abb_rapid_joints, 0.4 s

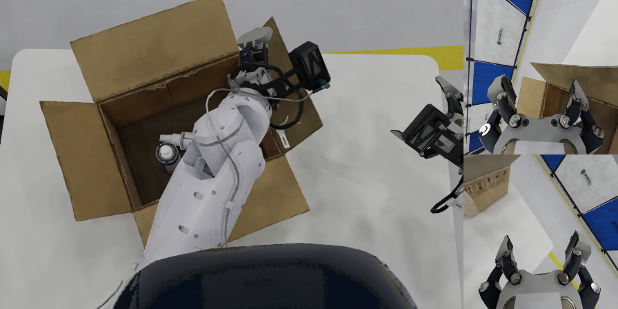R joints -59 -51 87 -89 -89 -37 4, 549 -319 260, 79 46 -41, 61 -61 51, 107. L joints 27 -103 -64 -61 132 -27 -29, 641 -76 283, 80 -36 -48, -59 -39 -70, 107. Camera 247 17 1089, 27 -2 -96, -6 -100 0
T_ROB_R: MoveAbsJ [-59.4,-50.9,87.2,-88.9,-89.3,-37.5,4.2], vmax, fine, tool0;
T_ROB_R: g_MoveTo 106.8;
T_ROB_L: MoveAbsJ [27.3,-103.4,-64.2,-61.1,131.9,-27.5,-29.0], vmax, fine, tool0;
T_ROB_L: g_MoveTo 106.8;

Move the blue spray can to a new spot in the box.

T_ROB_L: MoveAbsJ [39.0,-106.9,-70.3,-75.7,121.7,-17.9,-51.1], vmax, fine, tool0;
T_ROB_L: g_MoveTo 97.5;
